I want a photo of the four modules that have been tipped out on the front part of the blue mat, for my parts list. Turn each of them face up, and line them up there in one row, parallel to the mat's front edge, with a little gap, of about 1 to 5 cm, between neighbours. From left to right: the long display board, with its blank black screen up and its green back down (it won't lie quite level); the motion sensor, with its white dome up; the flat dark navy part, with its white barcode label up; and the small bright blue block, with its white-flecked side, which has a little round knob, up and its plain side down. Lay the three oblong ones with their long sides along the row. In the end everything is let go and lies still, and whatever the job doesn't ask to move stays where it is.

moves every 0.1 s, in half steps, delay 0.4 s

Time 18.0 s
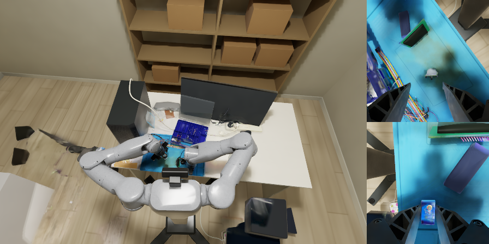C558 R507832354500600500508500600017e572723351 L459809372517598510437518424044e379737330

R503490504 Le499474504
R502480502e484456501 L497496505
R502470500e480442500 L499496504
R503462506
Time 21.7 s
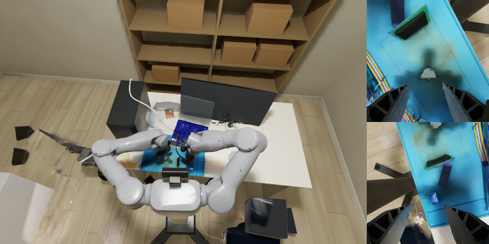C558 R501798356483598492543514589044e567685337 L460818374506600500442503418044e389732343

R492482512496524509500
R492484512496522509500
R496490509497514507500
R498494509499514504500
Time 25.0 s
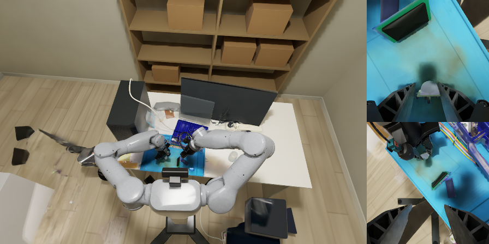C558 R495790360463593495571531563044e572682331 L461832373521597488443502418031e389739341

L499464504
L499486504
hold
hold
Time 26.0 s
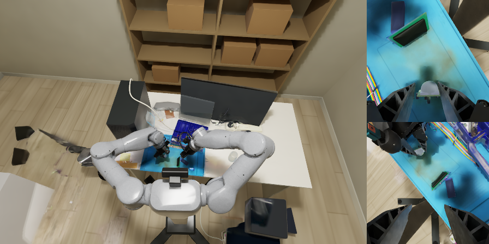C558 R495790360463593495572532562044e572682331 L461821373521597488443502418031e386735340

R486500499496506503500 L500446500500490488490
R482500499497510505500 L503434495499488484490
R484500501498506502500 L500446500502490487490
R485500497498506502500 L501448496502488487490
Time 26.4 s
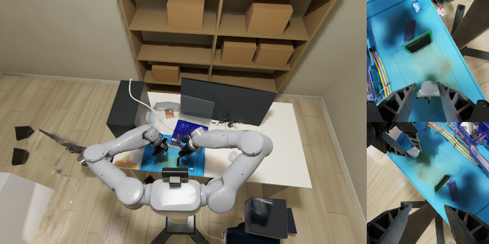C558 R492789361461592496574534558044e570682332 L461808373532594490450507413031e381732334

R481500497497508505500 L506438489499486484490
R485500497497506505500 L503452495502490487490
R484500499498506502500 L507460493502490487490
R480500500499510504500 L511452482499486484490
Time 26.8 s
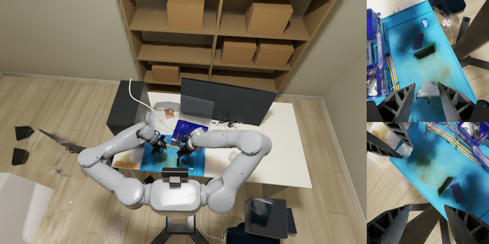C558 R489789361459591497576536553044e569682333 L462799372540591491457510410031e377730329

R477500498497510505500 L514470475501484482490
R477502496495510505500 L515494471500484480490
R478500500497512505500e502514512 L509522472496484480490
R478500500497512505500e506516511 L505534481498484480490
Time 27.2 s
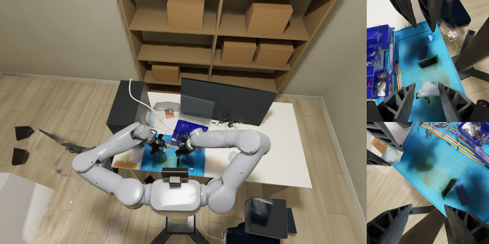C558 R486789362456590499579539547044e568682334 L464787369552586495468514406031e373729321

R475500498497510507500 L503538485496484480490
R475500498497510507500 L501536486494484481490
R477500496495512505500 L500530490496484480490
R477500496497512505500 L499528492496484480490
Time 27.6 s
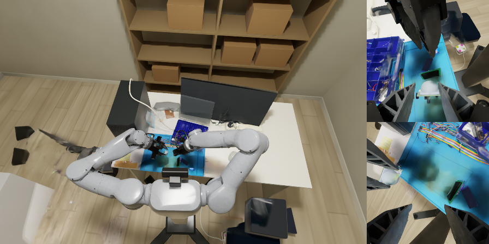C558 R482789362454589500581542540044e567683336 L467787365562578502480518404031e370730313

R479502498497510505500e513526514 L499526494496482480490
R481502495497508505500e519534515 L499524494495484483490
R485498497497508505500 L499516492496490489490
R487498496497506505500 L497512494498492490490
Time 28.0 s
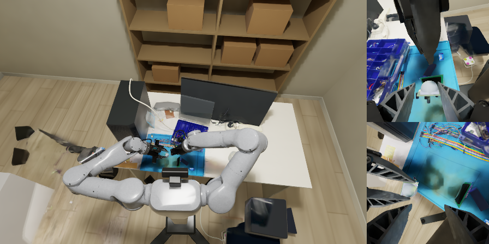C558 R478789362450587502583547532044e567685337 L468793364573568509493520402031e368731305

R487498498497506505500e514526510 L498512498498490488490
R487500498497508505500e520532510 L499514496498490488490
R486498499497508505500 L497514496498490490490
R485500497497506505500 L497514496496492491490
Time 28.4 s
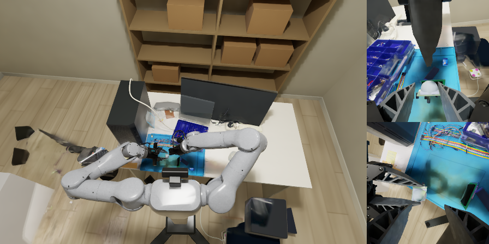C558 R475789362448586504583549526044e570689340 L468796364579559516506519402031e367731301

R489500498e512528510 L499512496497494493490
R493500495e514526508 L498510498
R495498497 L499506496
R498498498
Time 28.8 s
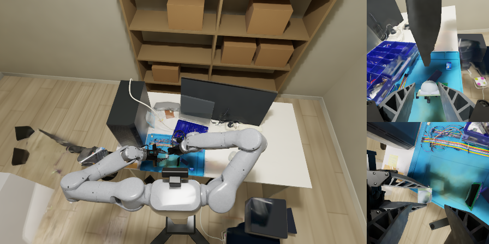C558 R473789363447585506583551522044e572693341 L468798364582553520513517402031e367731299

hold
hold
hold
hold
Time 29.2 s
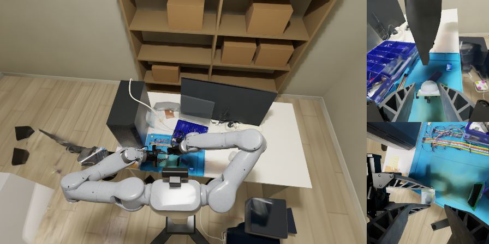C558 R472789363446584506583552520044e573696342 L468799364583552521515516402031e367731298

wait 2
R491512498
R483524497
R479530496502500498500
R479530498e493544528
R479530498e499556527
R479530498
R484524499
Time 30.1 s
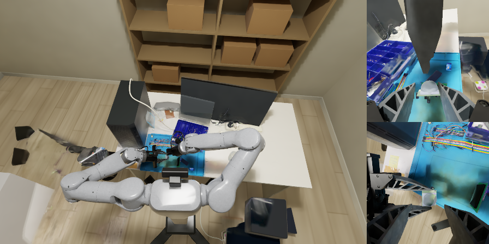C558 R470792362446584506583552520044e571698344 L468799363583552521515516402031e367731298

R488518500
R492512501e506536509
R494508501e513540506
R496504499498500502460
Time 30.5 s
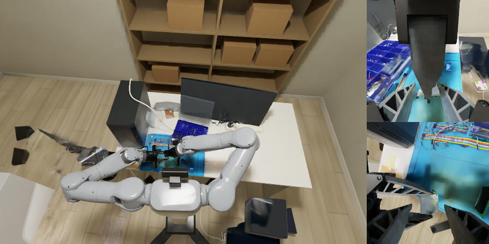C558 R467797362447585506584551521044e570705348 L468799363583552521515516402031e367731298

R498502500500500502460
R498500502500500500469 L500500500500500500507
R498500502500500500473e510524500
R498500502500500500473e512530500
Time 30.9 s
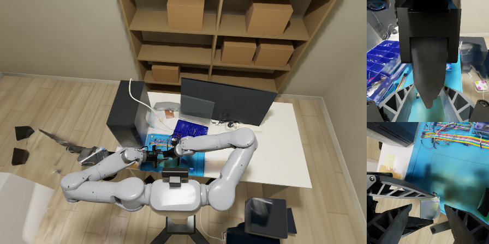C558 R465800362447585506583551521032e570711350 L468799363583552521515516402031e367731298

R498500500500502502473
L500498500500502500514
R498500500 L502498500500502500509
Re510526498 L494494501500500500505
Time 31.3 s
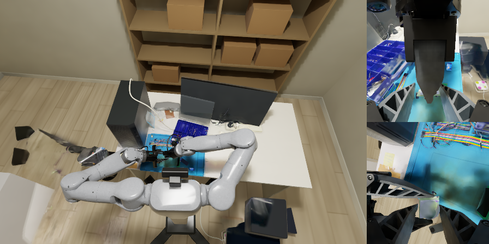C558 R465800362447585506584550522028e571713350 L468799364583552521515516402032e366731298

R502500500e514530497 L486490501
R511492496 L469480496
R519482494 L456470492
R521492490501490496490 L455474496502498502509
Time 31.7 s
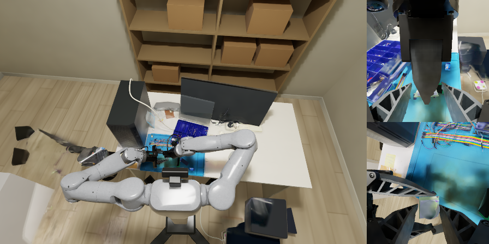C558 R465800362447584507583551522028e572714350 L468799363583552520514515402041e366731298

R520508486505480493490 L459482499502498502509
R516524489506470489490e499518504 L464490501508512511506
R513530492506464487490e488520510 L460494503516522519500
R505532495506464487490 L461494509519526523500
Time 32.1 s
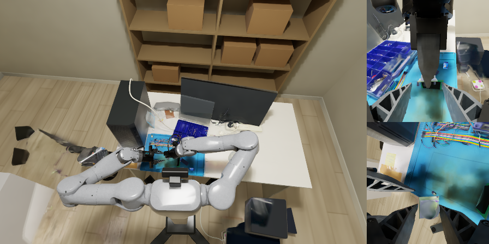C558 R467798360447585505583551524028e574717349 L461795361583552520515515402044e366729292

R503534495508464486490 L461498507519526523500
R503536495508462486490 L463498509519526523500
R501536496508462486490 L465500509519526523500
R502536498508462486490 L465502511519528523500
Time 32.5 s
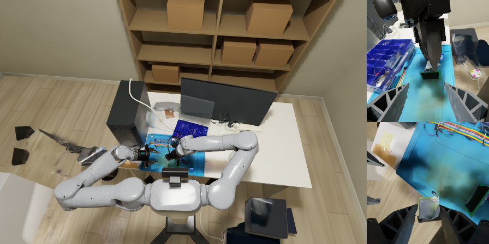C558 R470803358454589496578543545028e572717350 L453794360579560514499523403049e366727289

R499536496508462486490 L465504511519528523500
R499536496506462487490 L465504511519528525500
R499536496506462487490 L465504511519528525500
R498536500508462486490 L465504511519528523500
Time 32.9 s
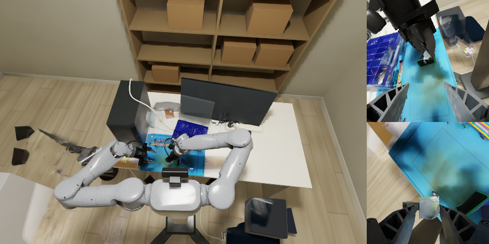C558 R471810357464593490566533567028e565718354 L446795361570571507475533409049e366727290

R498536498508462488490e442492517 L465506511519528523500
R496536499508462488490e435484514 L467506510519528523500
R499534504510460486490 L471506509517528523500
R496532501510460486490 L475506509517528523500
